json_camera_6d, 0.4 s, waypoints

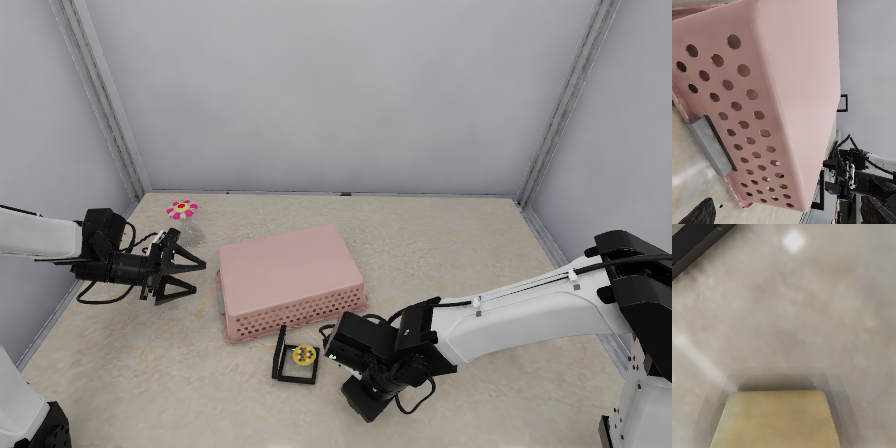R 45 296 641, -24 59 77, 71 -44 55, 41. L -278 106 730, 88 20 43, 45 -65 -61, 84. Camera 650, 2 -77 -64
{"right": {"position": [0.045, 0.296, 0.641], "rotation": [-0.668, -0.675, 0.312, 0.705, -0.442, 0.554], "gripper": 0.041}, "left": {"position": [-0.278, 0.106, 0.730], "rotation": [-0.161, -0.730, 0.664, 0.445, -0.654, -0.611], "gripper": 0.084}}

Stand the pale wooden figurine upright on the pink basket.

{"right": {"position": [0.055, 0.288, 0.628], "rotation": [-0.664, -0.684, 0.303, 0.706, -0.439, 0.556], "gripper": 0.042}, "left": {"position": [-0.259, 0.113, 0.705], "rotation": [0.135, -0.819, 0.558, 0.548, -0.408, -0.730], "gripper": 0.046}}
